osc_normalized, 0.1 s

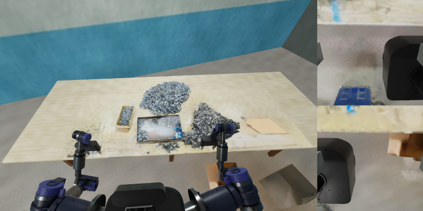R 413 -479 107, -1 0 -100, 0 -100 0, 90. L 424 460 124, 3 -2 -100, 0 -100 2, 90. Camera -100 -60 1252, 67 -2 -75, -6 -100 -2

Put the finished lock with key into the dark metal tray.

[0.002, -0.002, -0.002, 0.001, -0.002, -0.002, -0.11, 0.000, 0.000, 0.000, -0.001, 0.003, 0.001, -0.10]
